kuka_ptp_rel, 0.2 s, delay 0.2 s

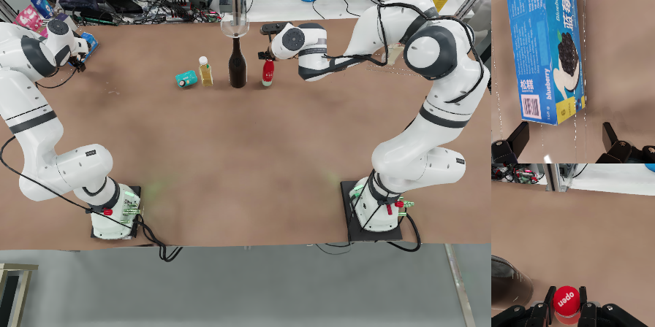R joints -11 30 49 -114 -80 149 85, 585 -131 183, 56 11 -82, 19 -98 -1, 31. L joints 24 45 -1 -95 51 158 8, 692 840 44, 25 41 -88, -43 -77 -48, 85. Camera -304 -4 1158, 37 -1 -93, -3 -100 -1

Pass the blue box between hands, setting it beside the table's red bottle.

R: PTP_REL {A1 0.08, A2 0.05, A3 0.03, A4 0.10, A5 0.42, A6 -0.29, A7 -0.46}
R: GRIP(0.0)
L: PTP_REL {A1 0.36, A2 -0.04, A3 -0.30, A4 -0.07, A5 -0.31, A6 0.06, A7 0.45}
L: GRIP(85.1)
